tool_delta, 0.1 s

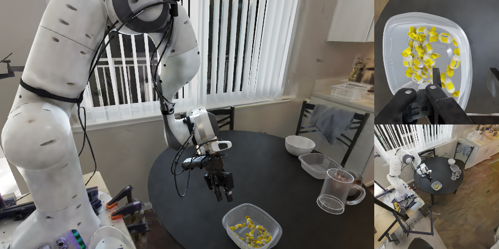R 139 542 569, 31 83 -47, -49 56 67, 51. Camera 652, 0 40 92, 100 0 0

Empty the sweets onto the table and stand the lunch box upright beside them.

R493498501501498500499
